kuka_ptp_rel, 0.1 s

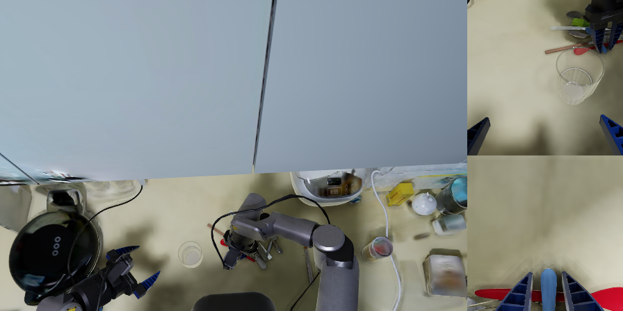R joints -74 -35 80 -78 91 -70 -3, 334 -58 16, -23 13 -97, 51 86 -1, 26. L joints 23 36 27 -133 -93 -71 -40, 293 233 183, 52 -63 -58, -77 -64 0, 102. Camera 70 -25 1315, 46 -3 -89, -6 -100 0

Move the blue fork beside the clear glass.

R: PTP_REL {A1 0.08, A2 0.15, A3 0.09, A4 0.29, A5 0.00, A6 0.15, A7 -0.20}
R: GRIP(25.8)
